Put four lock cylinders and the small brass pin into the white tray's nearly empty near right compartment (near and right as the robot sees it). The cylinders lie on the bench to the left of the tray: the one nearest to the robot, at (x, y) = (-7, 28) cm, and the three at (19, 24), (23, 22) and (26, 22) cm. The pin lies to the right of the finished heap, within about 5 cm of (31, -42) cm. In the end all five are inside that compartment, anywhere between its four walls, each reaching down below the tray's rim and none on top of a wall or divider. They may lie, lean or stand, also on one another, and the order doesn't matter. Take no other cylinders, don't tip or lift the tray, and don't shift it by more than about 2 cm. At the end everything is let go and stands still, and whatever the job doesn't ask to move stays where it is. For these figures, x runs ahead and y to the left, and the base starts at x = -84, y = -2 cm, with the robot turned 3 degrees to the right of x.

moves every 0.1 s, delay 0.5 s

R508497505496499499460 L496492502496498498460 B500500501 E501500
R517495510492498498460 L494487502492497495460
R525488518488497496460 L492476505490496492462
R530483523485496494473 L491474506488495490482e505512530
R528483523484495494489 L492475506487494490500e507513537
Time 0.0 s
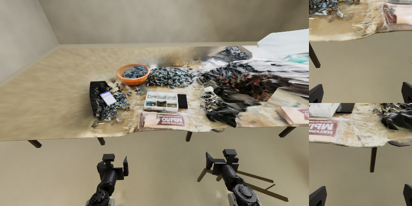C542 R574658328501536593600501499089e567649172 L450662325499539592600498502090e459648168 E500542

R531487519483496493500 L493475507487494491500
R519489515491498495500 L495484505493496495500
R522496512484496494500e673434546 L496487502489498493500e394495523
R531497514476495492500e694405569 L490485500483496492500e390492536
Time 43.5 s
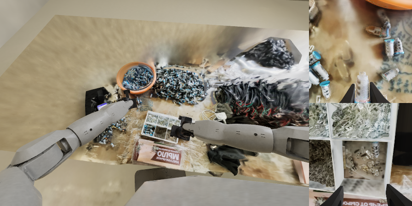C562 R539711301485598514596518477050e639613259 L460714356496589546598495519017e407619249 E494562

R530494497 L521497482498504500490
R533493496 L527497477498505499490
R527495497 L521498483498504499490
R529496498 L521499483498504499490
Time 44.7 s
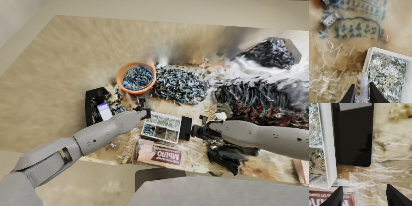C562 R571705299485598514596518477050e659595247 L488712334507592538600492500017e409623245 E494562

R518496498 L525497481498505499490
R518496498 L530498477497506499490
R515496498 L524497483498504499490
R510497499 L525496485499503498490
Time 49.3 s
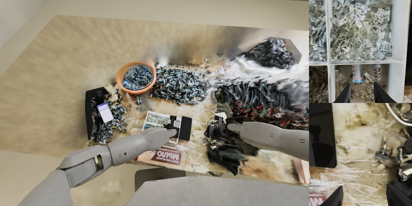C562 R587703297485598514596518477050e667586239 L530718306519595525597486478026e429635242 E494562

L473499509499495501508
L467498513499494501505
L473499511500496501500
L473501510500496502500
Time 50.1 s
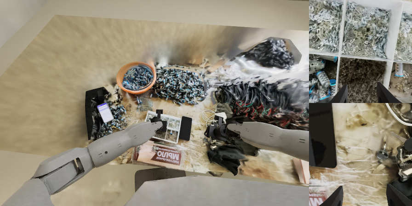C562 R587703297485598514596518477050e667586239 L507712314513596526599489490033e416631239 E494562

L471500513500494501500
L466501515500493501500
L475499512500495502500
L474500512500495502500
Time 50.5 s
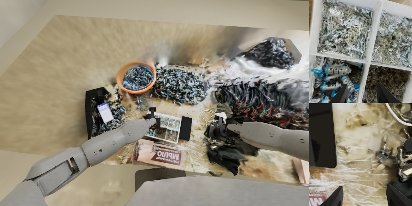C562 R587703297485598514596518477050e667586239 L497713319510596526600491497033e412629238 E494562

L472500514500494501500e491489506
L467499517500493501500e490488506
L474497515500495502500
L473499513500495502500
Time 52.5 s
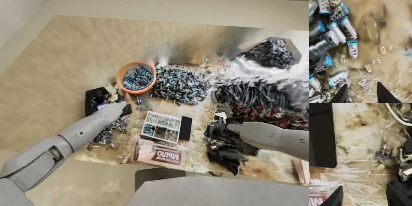C562 R587703297485598514596518477050e667586239 L446719342493597524596499529033e403619243 E494562

L498504505500498500500
L499504505
L500503503
L501500502
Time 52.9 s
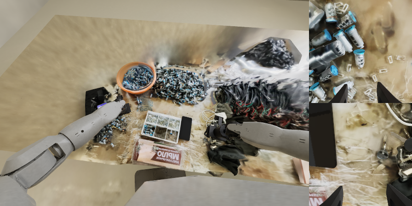C562 R587703297485598514596518477050e667586239 L444721344493597524596500530033e404619245 E494562

L501499502
L501499502
L502498501
L502498501
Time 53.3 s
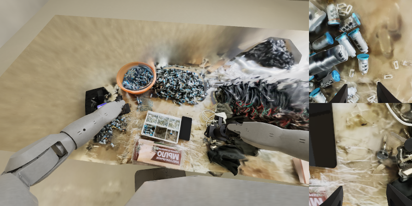C562 R587703297485598514596518477050e667586239 L443723345492597523595500531033e405619246 E494562

L502498501
L501498501
L501498501
hold
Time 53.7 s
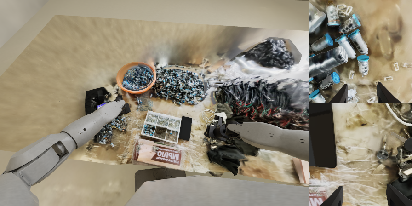C562 R587703297485598514596518477050e667586239 L443723345492597523595500532033e405619247 E494562

hold
L501506501500497500500
L501513503500495500500
L503511501500496500500
L504509501500497499500
L501510500500497499500
L498510500500497500500
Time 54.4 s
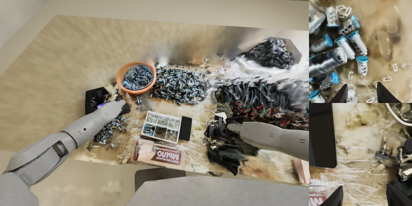C562 R587703297485598514596518477050e667586239 L443724346491597524594500534033e406620247 E494562

L500506499
L501505500
L500505501
L498506500
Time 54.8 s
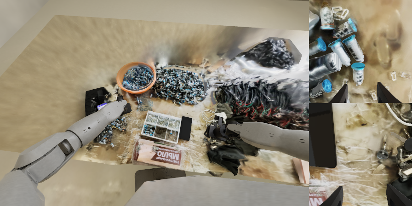C562 R587703297485598514596518477050e667586239 L444728348491597524593499537033e409621248 E494562

L498506500
L499506500
L500503499499500501467
L500501499499500500467
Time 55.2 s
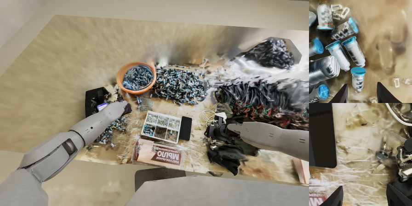C562 R587703297485598514596518477050e667586239 L444730348491597524592499539033e411622249 E494562

L500500499500500500482
L499500498500500500486
L499500498499500500486
L499500499499500500486
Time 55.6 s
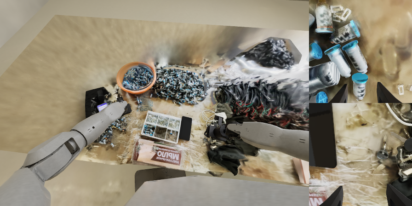C562 R587703297485598514596518477050e667586239 L443732348491597524592499539019e413623250 E494562

hold
hold
hold
hold
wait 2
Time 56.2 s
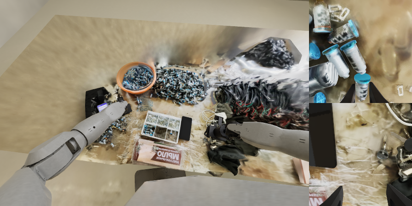C562 R587703297485598514596518477050e667586239 L443732349491597524592499539016e413623250 E494562

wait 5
L500498500
hold
L500488499
L501478498
L507466494500503499490
L507458491500504499490
L514464487500505499490
L521474485499505498490
L526480483499505498490
L521487487499503498490
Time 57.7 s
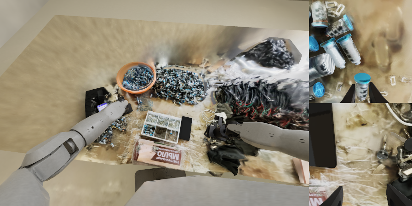C562 R587703297485598514596518477050e667586239 L446726347491597523593500538016e410621248 E494562

L522492487499504498490
L525494484499505499490
L531494480498506499490e498496502
L525496484499505498490e497494505
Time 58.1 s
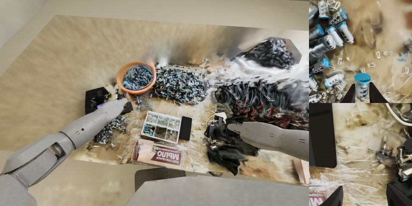C562 R587703297485598514596518477050e667586239 L454714341495597523595498531016e403619245 E494562

L523496487499505498490
L526492492500505498490
L531493488500506498490
L527495488499505498490
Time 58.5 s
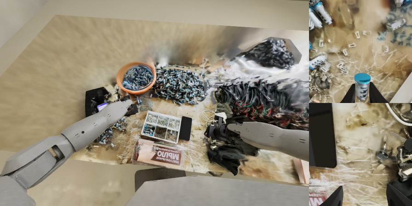C562 R587703297485598514596518477050e667586239 L463713335498598520597497525016e403619245 E494562

L529497485499506498490e503496509
L530497484499507498490e503495510
L532496484499507498490
L525491495500504498490
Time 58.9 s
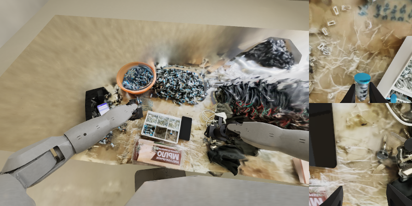C562 R587703297485598514596518477050e667586239 L472712330501598519598495519016e403618245 E494562

L528493491499505498490
L530495485499507498490e507496511
L535497481498508497490e508496513
L527494489499505497490
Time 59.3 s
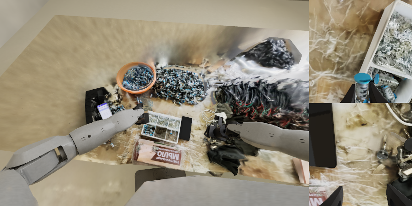C562 R587703297485598514596518477050e667586239 L485713322505599516599493509016e405619248 E494562

L526492494500504498490
L529494489500506498490
L534495483499507498490e512498513
L528496485499505498490e509495514
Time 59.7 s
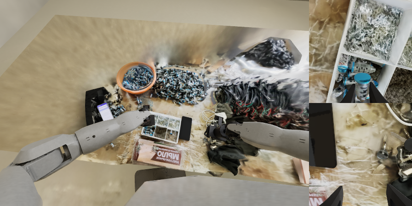C562 R587703297485598514596518477050e667586239 L494714315508599512600492501016e408619250 E494562

L529494490499505497490
L530493493500505498490
L534496486499506498490
L527497487499505498490
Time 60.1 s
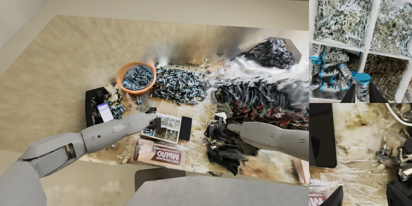C562 R587703297485598514596518477050e667586239 L504713311511599511599490494016e411620253 E494562

L528500486499505498490
L530503484499505498490
L532505482499505498490
L533512482499505498490
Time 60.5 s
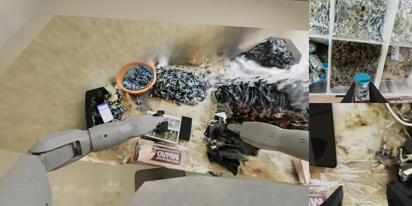C562 R587703297485598514596518477050e667586239 L515711307514599508598487488016e416620256 E494562

L530517485499505498490
L520515490499503499490
L511515495
L506517500
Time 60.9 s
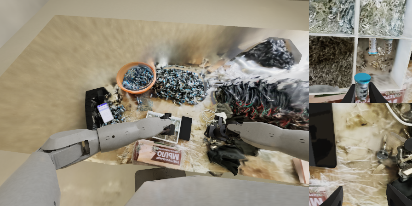C562 R587703297485598514596518477050e667586239 L528714300518598506597484481016e424624258 E494562

L503518500e512510490
L502510499e508508489
L504509494
L506507496
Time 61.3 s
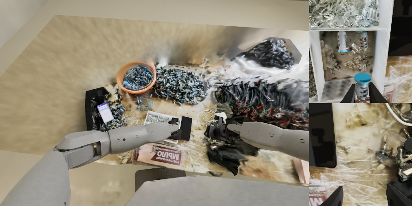C562 R587703297485598514596518477050e667586239 L536719297520598504596481477016e430627257 E494562

L505506500
L503505501
L502504500
L502504500e505505492
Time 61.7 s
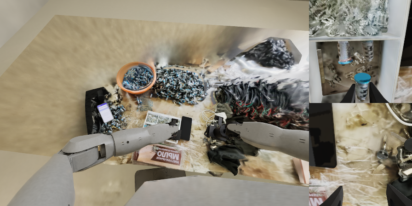C562 R587703297485598514596518477050e667586239 L535726296519598504596482478016e433630255 E494562

L503505500e506506491
L503506496
L503502496499501500514
L502499499500501500511
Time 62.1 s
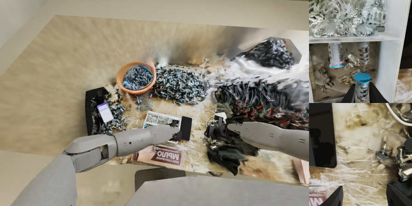C562 R587703297485598514596518477050e667586239 L536728298519598504596482478016e435631254 E494562

L501498500500500500509
L501498499
L501498500
L500498500
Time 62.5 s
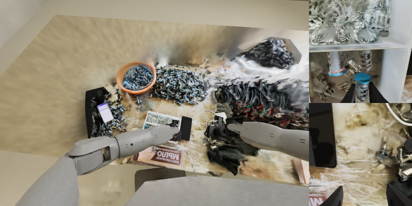C562 R587703297485598514596518477050e667586239 L537731297519598504596482477021e437633253 E494562

L501498500
L500498500
hold
hold
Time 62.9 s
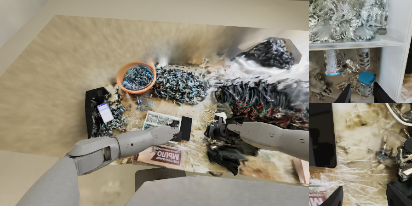C562 R587703297485598514596518477050e667586239 L537730297518598504596483477025e436632252 E494562

hold
L498487500
L495475500
L490463498500498499500
L478457501501495500500
L467468500501493501500
L461483498501492502500
L459491496500491502500
L474495495500494501500e476485501
L474498494500494501516e477484501
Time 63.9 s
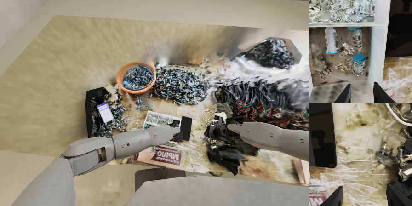C562 R587703297485598514596518477050e667586239 L533716295519598505596482480025e429630251 E494562

L469496499501493501516
L464493503502490501509
L470499499500493502500
L470502495499492502500
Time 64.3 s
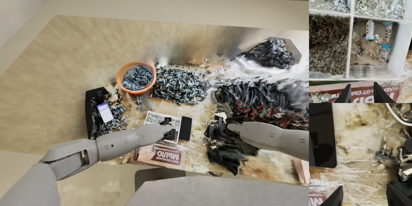C562 R587703297485598514596518477050e667586239 L520714294516598507598485490025e418627248 E494562

L470501493500490501500e478487491
L464500492501489501500e474485489
L470501496500493502500
L469500500500492502500
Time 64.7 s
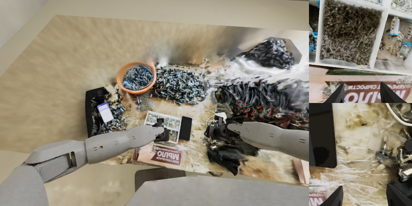C562 R587703297485598514596518477050e667586239 L509713295513599510599487499040e409623246 E494562

L468499499501490501500
L464500495501488501500
L471503493500492502500
L471503493499492502500
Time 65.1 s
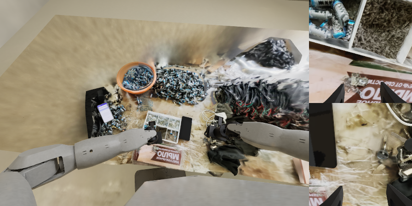C562 R587703297485598514596518477050e667586239 L498714290510599511599488511040e402619241 E494562

L469501495500490502500e483487489
L463500494501488502500e481485486
L471500497501492502500
L470501495500492502500
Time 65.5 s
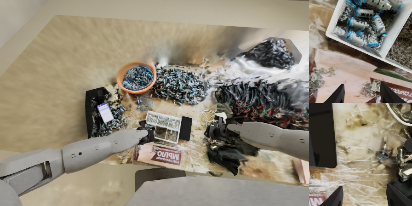C562 R587703297485598514596518477050e667586239 L486714291507599514597490524040e395616237 E494562

L468501494500490501500
L464501494500489501500
L471501495500492502500
L471501495500492502500
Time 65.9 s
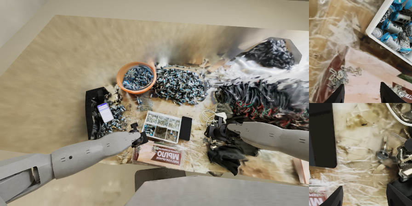C562 R587703297485598514596518477050e667586239 L475715290503599515593492536040e390613232 E494562

L468500495501491501500
L463500495501489501500
L470501495500493502500
L471502495500493502500
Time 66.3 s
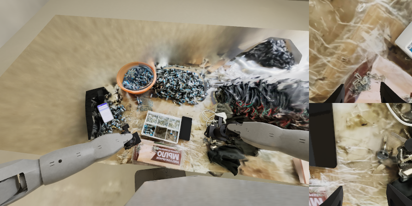C562 R587703297485598514596518477050e667586239 L463715288499599515588493548040e385609227 E494562

L469502496500492501500
L463503495500490501500
L470502495500493502500
L473505496500494502500
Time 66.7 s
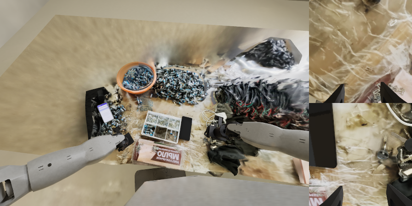C562 R587703297485598514596518477050e667586239 L452716286496599516582494558040e380605222 E494562

L476506497500495501500
L478506498501495501500
L479505498500495501500e499500487
L481504497500496501500e499501487
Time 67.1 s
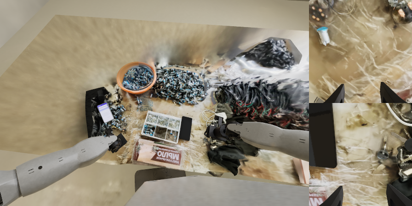C562 R587703297485598514596518477050e667586239 L440717285493598516575495566040e377602218 E494562

L489508494
L494511491498499501500
L495508496
L497506500500499500500
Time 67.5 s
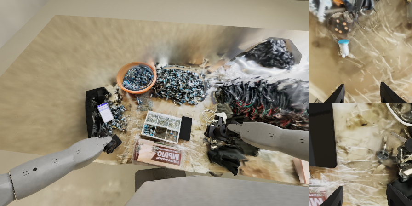C562 R587703297485598514596518477050e667586239 L434719285491598517570494571040e376601215 E494562

L498506500
L498506500500499500500e504506494
L498505499e504506492
L501504496
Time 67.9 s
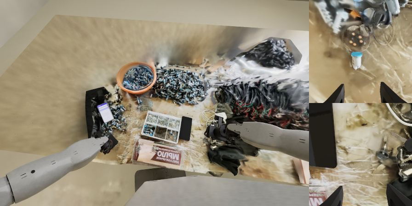C562 R587703297485598514596518477050e667586239 L429722284489598516568496573040e376602213 E494562

L502503494
hold
hold
hold
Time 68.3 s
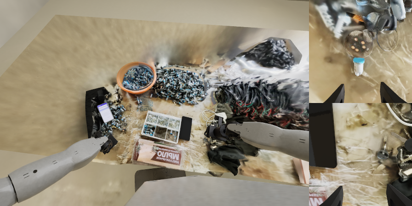C562 R587703297485598514596518477050e667586239 L427724286489598517567495574040e377603212 E494562

L500507499500501500500
L499515498500502500500
L500512497
L501510496500502500500
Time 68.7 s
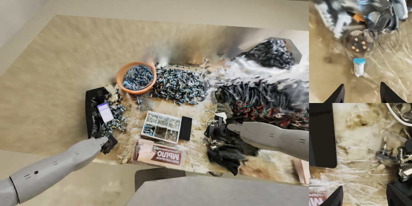C562 R587703297485598514596518477050e667586239 L428725285489598516568496574040e378605212 E494562

L500510500500502499500
L499511500500502500500e507508495
L499506499e505507493
L502506496
L502507495
